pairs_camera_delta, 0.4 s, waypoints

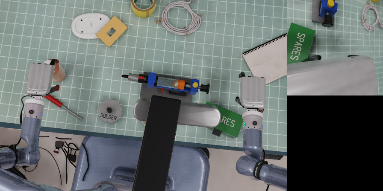R 330 -29 1230, -24 -18 95, 10 -98 -16, 65, tips -14 51 150, -28 130 147, -27 76 81, -46 82 80, -63 89 75. L -301 -74 1234, 42 -21 88, 3 -97 -24, 75, tips 14 46 146, 27 136 145, 26 80 79, 43 82 74, 61 89 69. Camera 1386, 0 -18 -98

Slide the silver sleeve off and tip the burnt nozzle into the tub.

R: position x=-83 y=-9 z=+11 rotation rx=-15.6 ry=+2.9 rz=+2.5 grip=-10 thumb thumb_x=+0 thumb_y=+3 thumb_z=+0 index index_x=+0 index_y=-3 index_z=+0 | L: position x=+112 y=-14 z=+14 rotation rx=-6.2 ry=-0.3 rz=+2.9 grip=-22 thumb thumb_x=+0 thumb_y=+10 thumb_z=-1 index index_x=+1 index_y=-9 index_z=-1
